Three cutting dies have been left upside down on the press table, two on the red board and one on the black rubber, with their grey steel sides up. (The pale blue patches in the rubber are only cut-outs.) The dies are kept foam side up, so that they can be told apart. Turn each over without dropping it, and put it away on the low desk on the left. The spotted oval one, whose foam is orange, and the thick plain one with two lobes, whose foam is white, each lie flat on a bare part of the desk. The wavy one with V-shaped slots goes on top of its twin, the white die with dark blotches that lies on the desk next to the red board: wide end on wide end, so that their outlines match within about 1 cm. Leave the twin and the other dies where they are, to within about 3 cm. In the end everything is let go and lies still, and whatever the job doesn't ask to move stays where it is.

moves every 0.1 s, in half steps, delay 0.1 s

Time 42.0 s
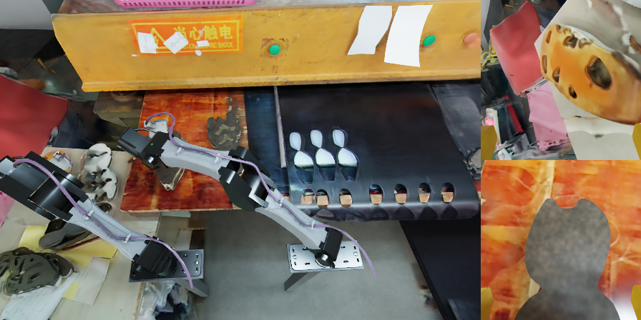C559 R429694376495573568598492516093 L330704361455567559559572463093

R501538516 L594442496541480457500
R499534516 L596454496539478457500
R497534514 L600456499539478457500
R497536514 L594458498539480461500
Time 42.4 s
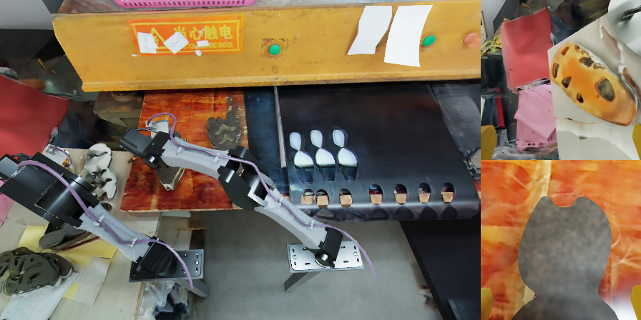C559 R430695377495573568598492516093 L338694359455562564573567486093

R497532514 L582468506532488468500
R497526514 L574476507528492472500
R497522516 L570484507524494474500
R497522516 L570488503520496473500
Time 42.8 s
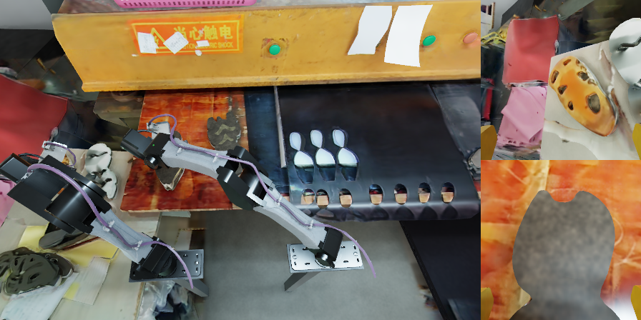C559 R430697377495574567598492516093 L345688359454556568579561503093

R497522516 L566488504518498477500
R495522514 L560490504515500479500
R497522512 L552498503511502483500
R495522512 L552502503509502483500
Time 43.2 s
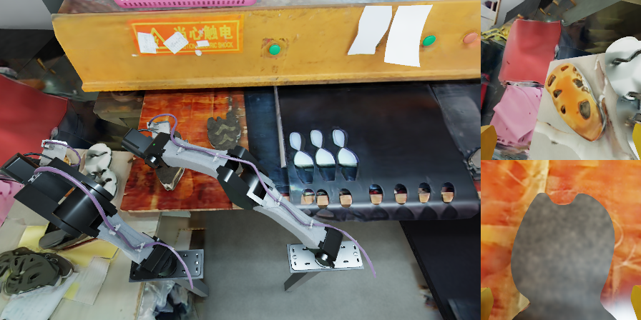C559 R430698378495574567598492516093 L349685359453553570582557512093

R495520512 L552504503507504484500
R495520512 L556502502509502485500
R497518512 L554500502509502485500
R497510508 L550502501507502484500
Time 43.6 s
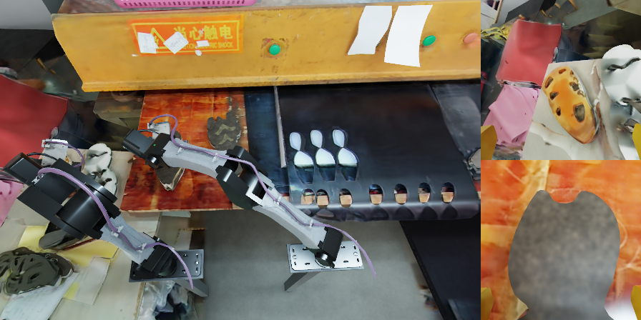C559 R430700378495574567598491516093 L351684360453552571583554515093

R498500504 L542504501503504488500
R496494502 L538508501501506488500
R496496500 L536514498499506490500
R498496498 L536514498499506490500
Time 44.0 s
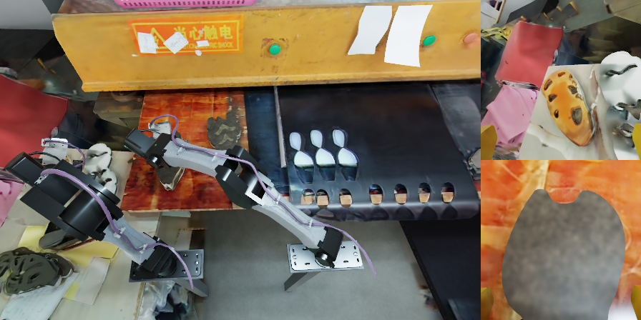C559 R429701379495574567598491517093 L352682360453551572583552518093

L536514498499506490500
L532512500499506492500
L524510502499506492500
L516512499499504492500
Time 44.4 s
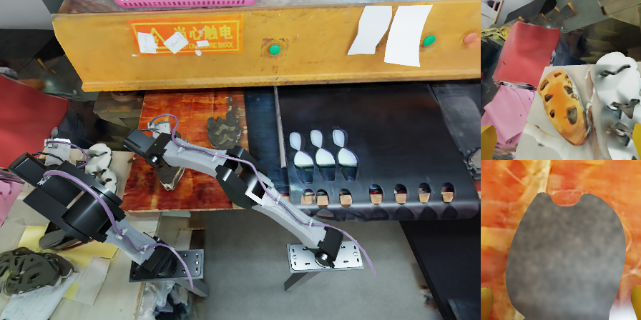C559 R429700379494574567598492517093 L355682360454551573584551517093

L512514499498504494500
L508512497498502494500
L504508498
hold
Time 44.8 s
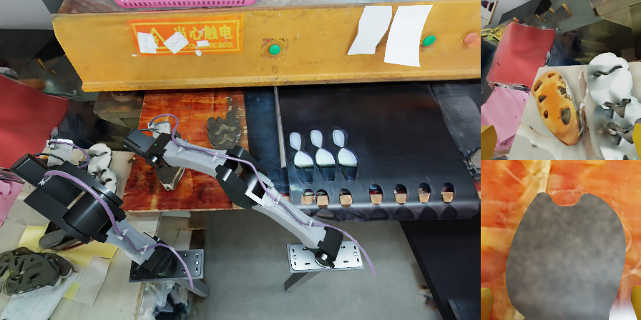C559 R429700379494574567598492517093 L357684360457552574586549515093

hold
hold
L496498500
L496498500
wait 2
R502500500500500498460 L504494500500500496500
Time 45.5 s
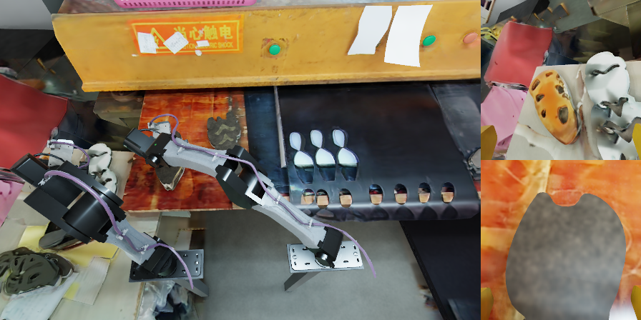C559 R429700379494574567598492517093 L357684360458553573586548515093

R502502500500500498460 L510490501503498490500
R502500500500500498460 L528478500507498478500
R504502498500500498460 L540464501512496467500
R504494498500500498460 L552454503515498459500
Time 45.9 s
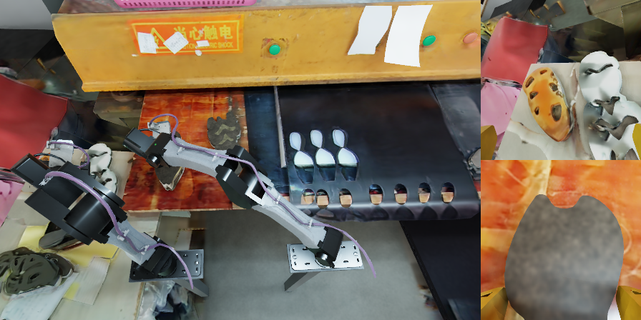C559 R429700380494574568598492517072 L360683359461555574590540517093

R506486498500500498460 L558454506515498451500
R512456495 L564456508516498447500
R519428489498500500490 L568460509516498445500
R517428491 L552474507511498459500
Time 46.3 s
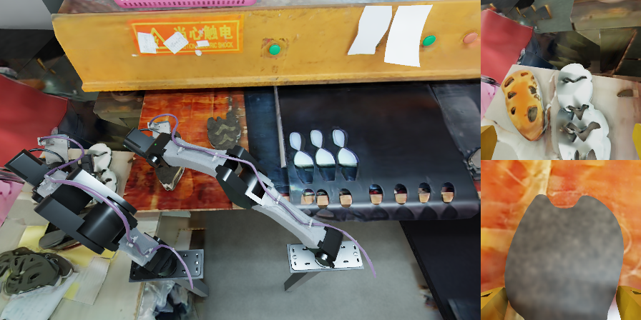C559 R429700379495574567598491517072 L368675359472557578596517522093

R521406489495496512490 L552472507511498457500
R523382488492494524490 L556468508513498455500
R521370487487490539490 L563460510515498449500
R510360501486490553490 L567452511518498447500
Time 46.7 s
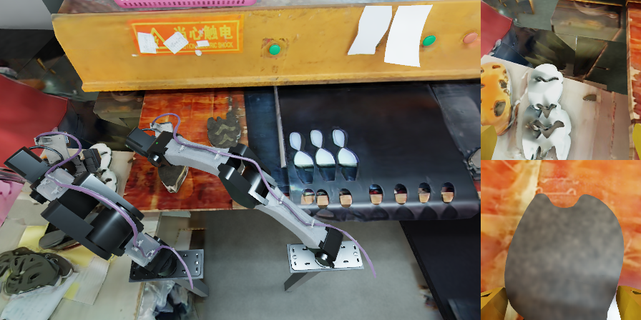C559 R434698375494580560598491520072 L375672359483557580597495525093

R497352516487492567490 L569452513518498445500
R478362525498494562490 L551466509513500461500
R470362522500492564490 L553466510513500459500
R467362516497490568490 L555464510513500457500
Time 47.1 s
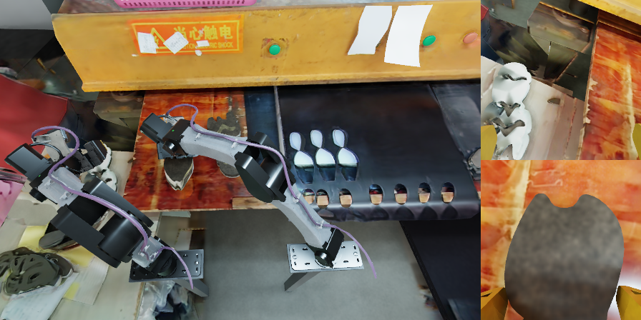C559 R439692375483584551598507521072 L382667360492554584593474525093

R469358512493488574490 L565460512515498449500
R469360516498492566490 L551466509513500463500
R464360522506496557490 L532480506508500476500
R462354522506494561490 L538486505508500470500
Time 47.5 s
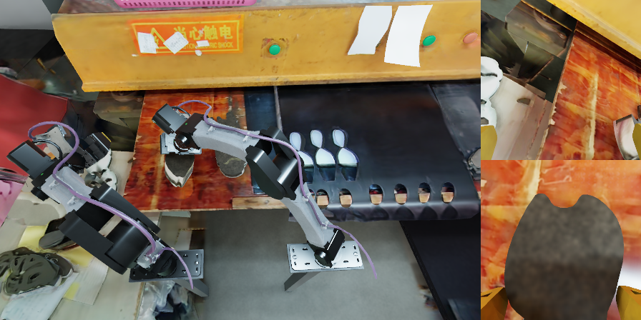C559 R440689376469585542595524521072 L389661361501549587586456524093

R467352516499490568490 L552484507509500458500
R471358514502492562490 L550486505508502466500
R471358520508496555490 L534494504506502476500
R468348522508494561490 L540496505506500470500
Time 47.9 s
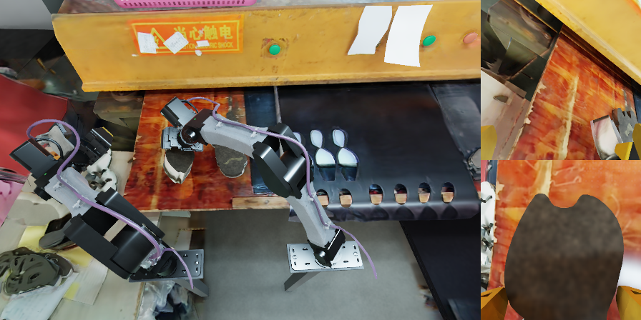C559 R441686377459584536591537520072 L393658362506544589579443523093

R465356514508492557490 L532500504504500476500
R471348516504490564490 L548490507510500469500
R471350518508492559490 L532486506509500479500
R471356516512494553490 L522490505509502487500
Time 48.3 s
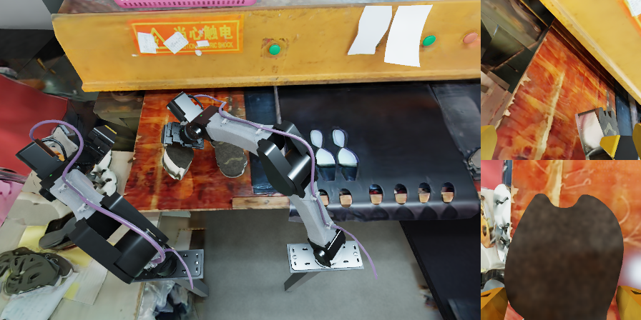C559 R441683378448580530586549517072 L399657362512541590568430523093

R469360512515494545490 L506490506506502496500
R469350512510492555490 L523486512509502485500
R471352512510492553490 L521488509509502489500
R473354514513494551490 L517490509509502493500
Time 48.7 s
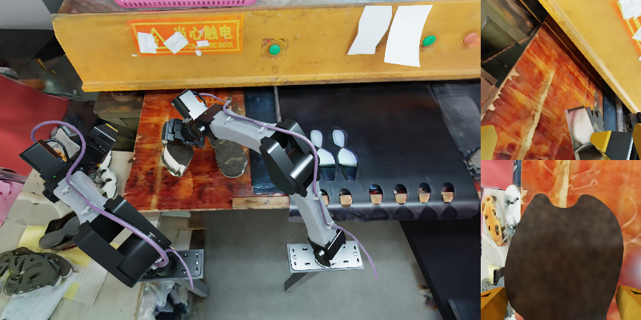C559 R441681378443578527582555516072 L402656363515539591562425522093

R475358514517494545490 L506490506508502499500
R475348514512490555490 L523486510511500487500
R475350510512490553490 L523488510511502489500
R477352512513492551490 L520490507509502493500
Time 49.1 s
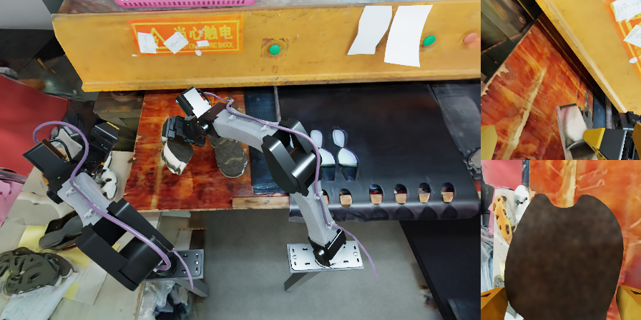C559 R441680379439575525579559514072 L403656363516536592558421521093

R477354510517494545490 L503488508508502501500
R474356506519494541490 L500492506506502502500
R475346510512490555490 L521488509511500489500
R477348510512490553490 L521488509511500489500
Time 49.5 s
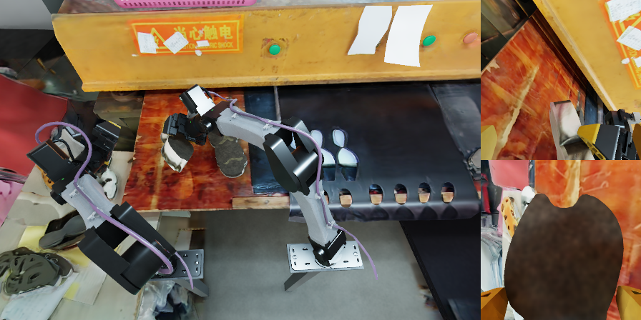C559 R441678380435572523576564512072 L405655363517534593553418520093

R479356511515492549490 L518488507509500493500
R483358515510490553490 L523478512511500485500
R485362515504488560490 L539478515514498471500
R487356521497484570490 L559476518517498459500
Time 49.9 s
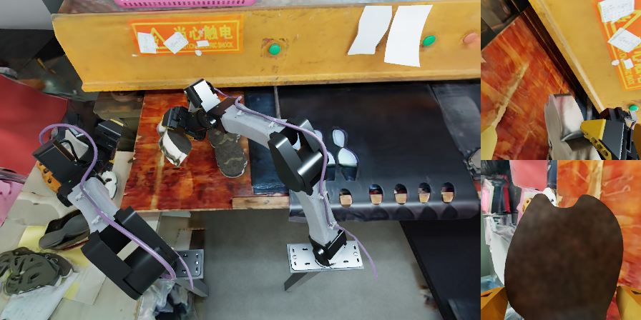C559 R441672382427565521568573511072 L409654364520529594546413518093

R490352527495484576490 L561472518519496453500
R488346527497482578490 L557466522521492453500
R485354519499480574490 L548466525521490453500
R481370509499480568490 L536466525519486457500
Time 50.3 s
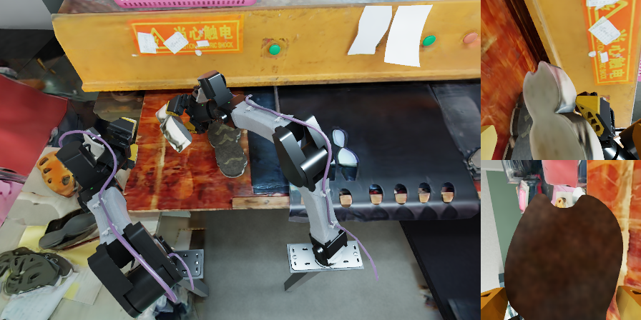C559 R443662389412544516545589501072 L423653366529517594520403511093

R482392503502480556490 L518466523518484467500
R486416499505482542490 L509468521518482473500
R490436499508484533490 L505470518517482479500
R494448500508488525490 L503474516515484483500
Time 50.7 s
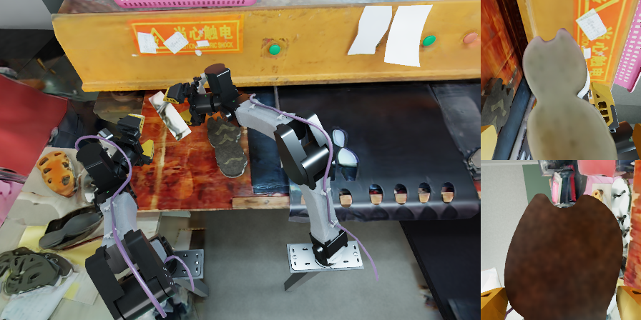C559 R441654390405530511530595499072 L428652368530509595504400508093

R496454502510490523490 L499476514513484485500
R496454504511492521490 L495478512513484489500
R496458504513492519490 L491484509511486493500
R498462504513494517490 L493486510511486493500
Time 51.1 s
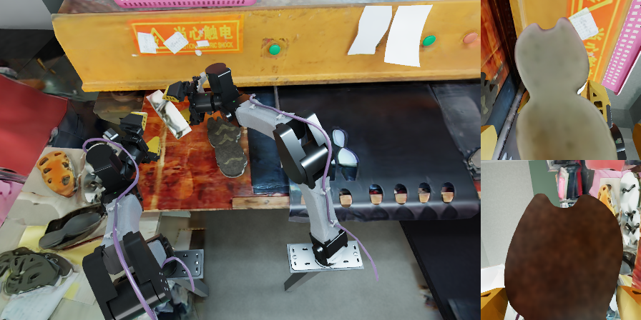C559 R441652389404526508526597498072 L431651369529503596494400505093

R498464504513494515490 L495486512511486491500
R498466502513496513490 L497490512509486493500
R498472502511498511490 L489492509508486497500
R498480502508500507490 L482494507506486500500
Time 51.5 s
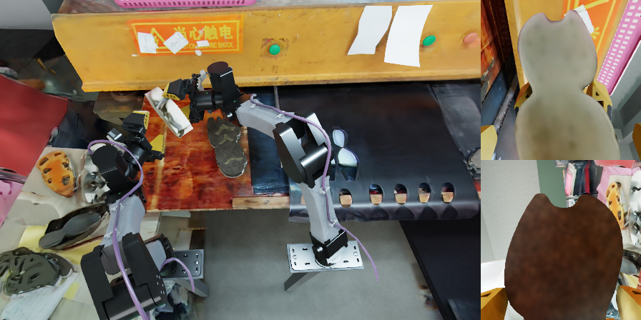C559 R441649390402520506520598502072 L433650370528499596489401503093

R498488502 L480496507506488500500
R500496502 L482496507504488502500
L483498507504490502500
L486500505504490502500
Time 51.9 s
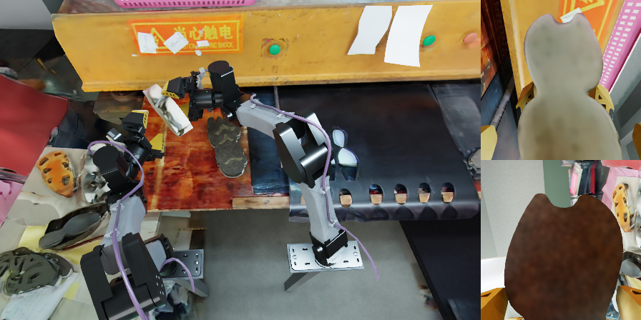C559 R441648390402518506518598504072 L432649370526498597488401501093

L490502503502494502500
L494502502
hold
hold
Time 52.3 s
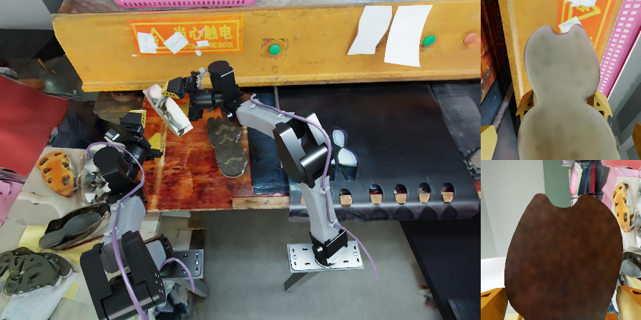C559 R441648390402518506518598504072 L431649371523497597489401500093

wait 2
L501500508502504502500
L501500516504506502500
L504498528504508502500
L508488533508510503500
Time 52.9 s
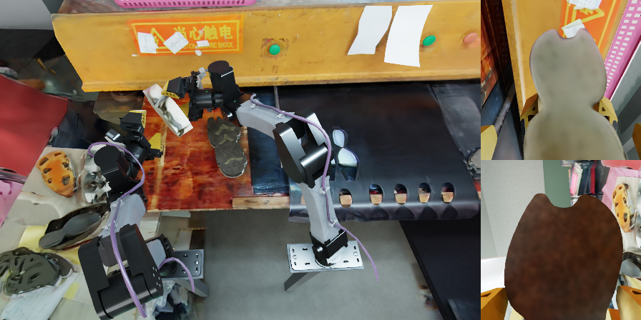C559 R441648390402518507518598504072 L430653373523499597488401502093

L514474537510510505500
L517462539512508505500
L516458529512506505500
L510464527510502505500
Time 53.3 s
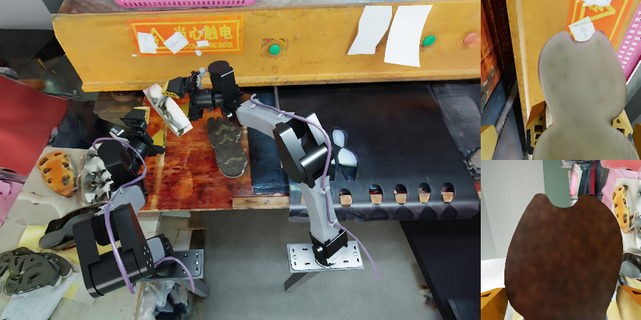C559 R441648390402518507519598503072 L432653377526499596488401502093

L504472526508500503500
L504474528508500503500
L504476526508500503500
L504474524508500503500
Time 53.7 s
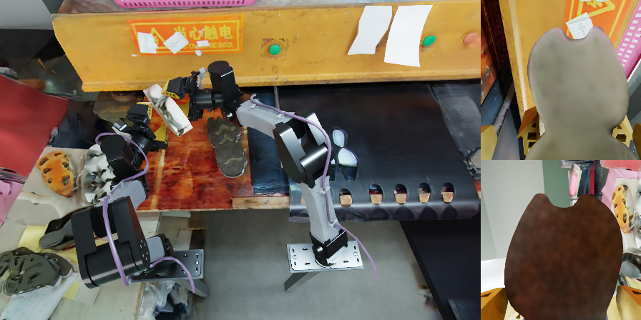C559 R441648390402519507519598503072 L433653381527498596488401502093

L504472524508500503500
L504472526508500503500
L503472520506500502500
L501474514506500502500
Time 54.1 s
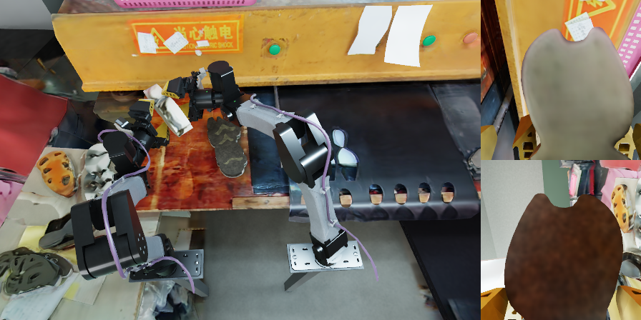C559 R441648390402519507519598503072 L434652383527498596488401501093

L499476510506500502500
L501478508
L501480508
L501480508
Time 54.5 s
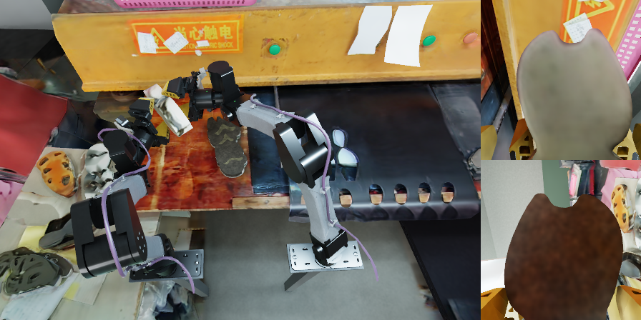C559 R441648390402519507519598503072 L434652384527497596488401500093

L502482506
L502490504
hold
hold
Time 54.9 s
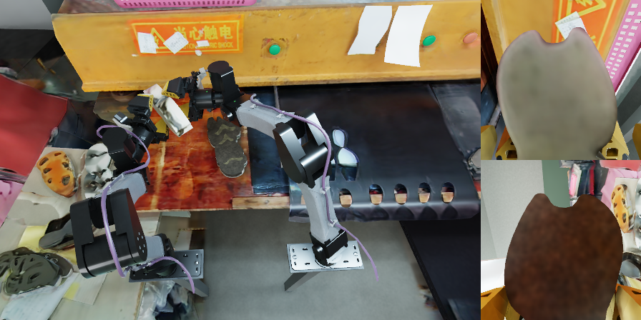C559 R441648390402519507519598503072 L434649385527495596489401498093

hold
hold
L500502500500500500460
L500504500500500500460
L500502500500500500460
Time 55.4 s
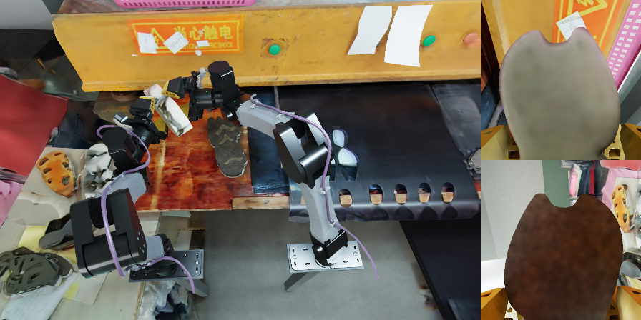C559 R441648390402519507519598503072 L434649385527496596489401499071

L500498500500500500460
L500498500500500500460
L500498500500500500460
hold
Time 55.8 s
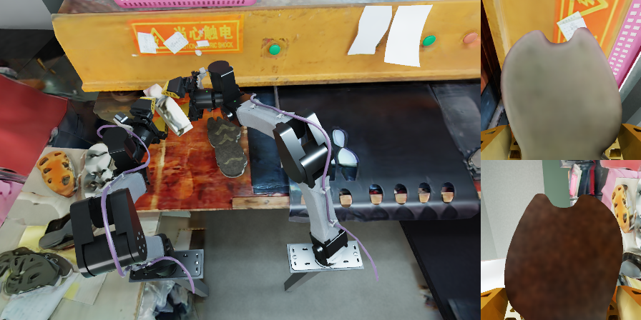C559 R441648390402519507519598503072 L434649385527496596489401499071

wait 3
R500500500502500500523
R500500500502500500523
R500500500502500500520
L500488498506500500490
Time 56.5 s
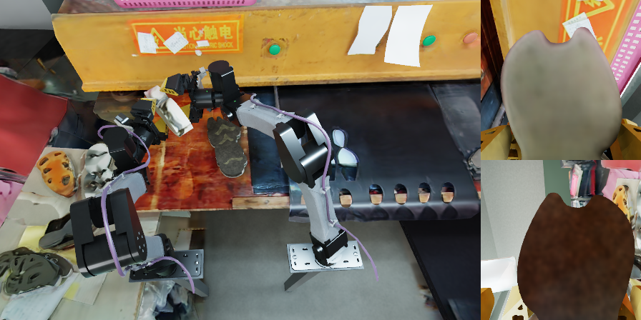C559 R441647390402518507518598503092 L434651385527498596489401501071

L500484498508500501490
L500484498508500501490
L500484498508500501490
R508502499 L500484498508500503490
R516500499 L500486498508500503490
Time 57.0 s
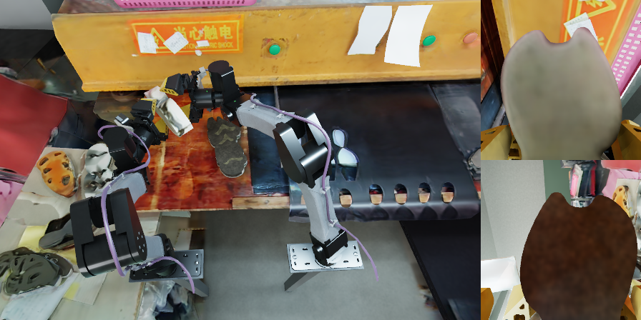C559 R441647390402518507518598504093 L434651385527499596489401502071

R538498497 L491486489506500502490
R558500496496500496500 L483488481
R568508497497500490500 L458494473498498504490
R566516498495500484500 L434494465492498505490
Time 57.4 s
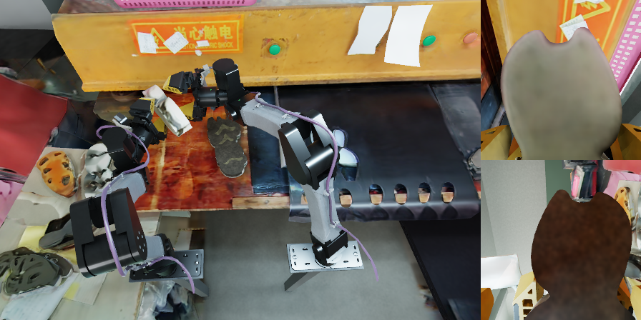C559 R447643390402517509517598507093 L431650384525497597489401500071

R547532493491498481500 L446494468491500507490
R539548487488498477500 L448498472483502511490
R535558486484498473500 L447496478477504512490
R537558488484498473500 L447494480475504514490
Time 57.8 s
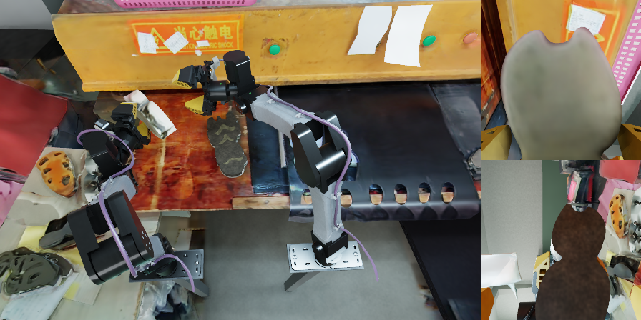C559 R453641390403522510523597511093 L418651381519504598493400505072

R541552491486500471500 L437498476471500514490
R543544491488500471500 L440510472465502514490
R541534491492500473500 L446518468463502512490
R541530493494500474500 L444524466463502512490
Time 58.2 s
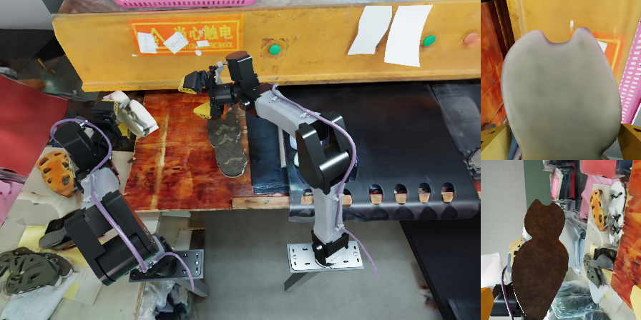C559 R457646389406533509534594509093 L404647379510516598503401515071

R542532495494502472500 L444536464459502509490
R542536495492504471500 L446544466460502505490
R544542495492504471500 L444550464458502503490
R545544493492504469500 L445550460458500503490
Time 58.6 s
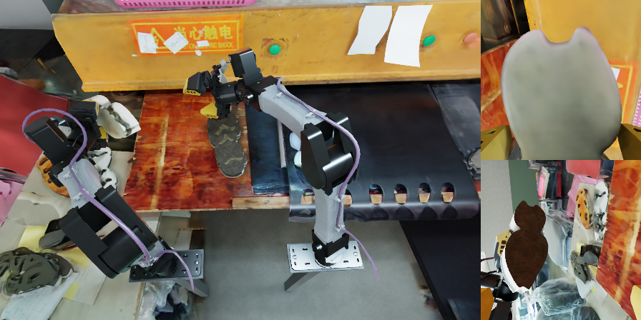C559 R461648388410542509543590511093 L391649376503530595511405530071

R543542493492504471500 L447546460460498503490
R541542493492504469500 L443546458460496505490
R541544491492502469500 L443546456460496505490
R539542493492502469500 L447546456462496503490
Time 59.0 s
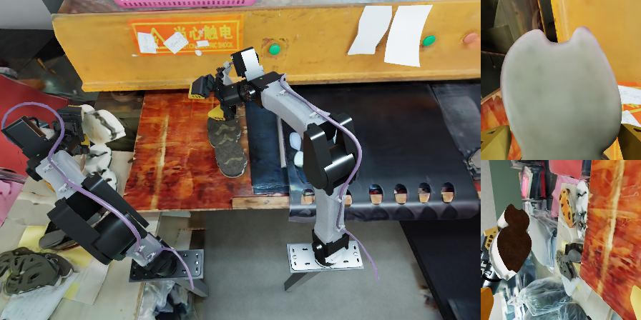C559 R464651388415551510552584512093 L378652372494545589517412545071

R541548493492502469500 L445548454462496501490
R541554493490504469500 L447548452462496501490
R539558491488504469500 L449546454464496502490
R537560492488502469500 L449548452462496501490
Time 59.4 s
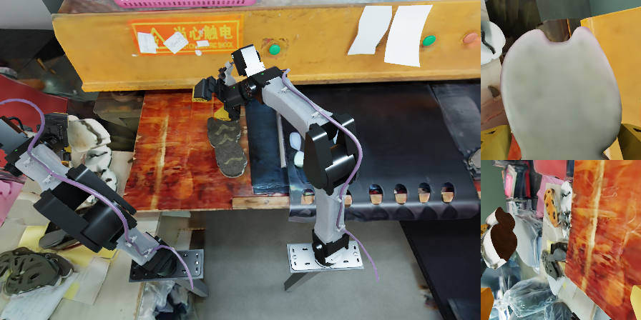C559 R467653387420558511560579514093 L367656368485556582520421558071

R537558492490502469500 L449548452462494501490
R535560492490502469500 L451546455464494502490
R533570492488502467500 L451550451464494502490
R533572492486502467500 L449552448464492502490
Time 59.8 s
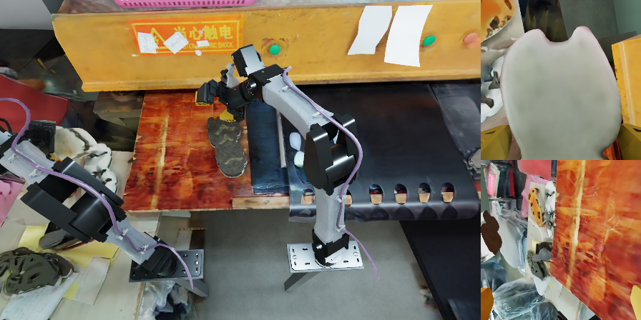C559 R471656386427567513568571516093 L353662364474567570522434572071

R529572492486502467500 L451550451464492502490
R527580490484500465500 L449552450464492502490
R525586490482500465500 L447552450464492502490
R523590490482500465500 L449552450464492502490
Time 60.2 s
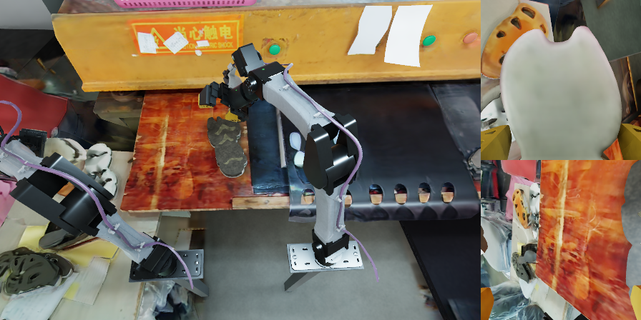C559 R473658387433573516575564519093 L342668359464573557522447582071

R523596490480500465500 L447554448464490502490
R519598485480500463500 L447558448464490504490
R515594483480498465500 L449556450464490504490
R515592481482498463500 L445556450464490506490
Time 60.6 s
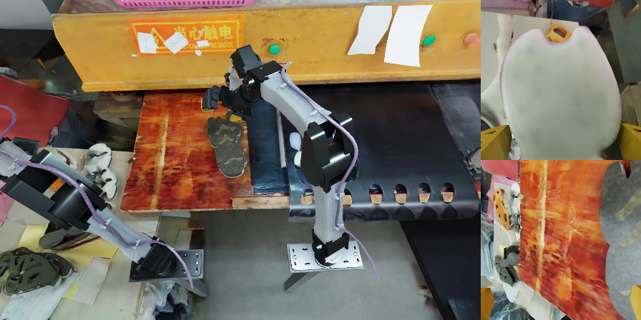C559 R475662388441579516580557519093 L333674355457578545520460589071

R515592481482496463500 L439554452463490508490
R517590481482498463500 L437548452467490510490
R517592481480498463500 L435550454467488512490
R519592481480498463500 L435552452467488514490
